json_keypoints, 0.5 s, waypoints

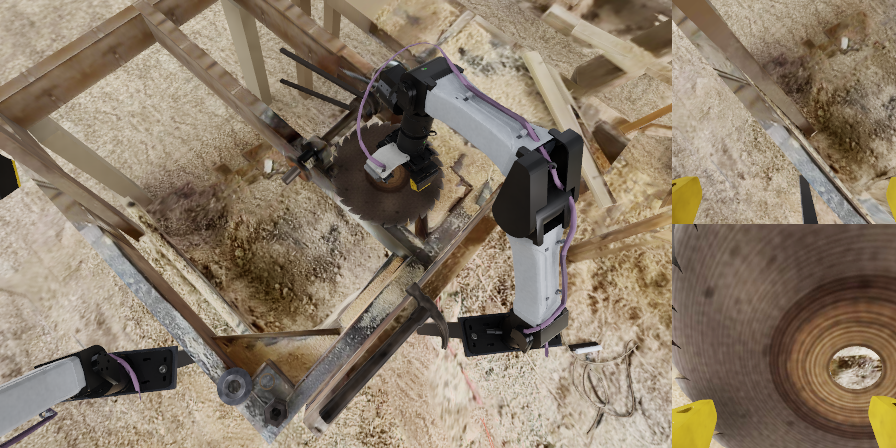R 366 -210 49, -22 -2 -98, 84 51 -20, 79. L 282 453 304, 47 3 -88, 2 -100 -2, 94. Camera 55 6 722, 29 -8 -96, -10 -99 5
{"right": {"points": [392.0, -207.3, 166.4, 324.6, -235.2, 59.1, 407.0, -184.7, 39.5]}, "left": {"points": [225.6, 449.3, 409.8, 283.2, 395.4, 302.7, 280.9, 509.7, 305.0]}}

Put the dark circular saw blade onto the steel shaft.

{"right": {"points": [388.9, -204.2, 150.6, 313.6, -237.2, 50.5, 392.1, -186.3, 22.3]}}
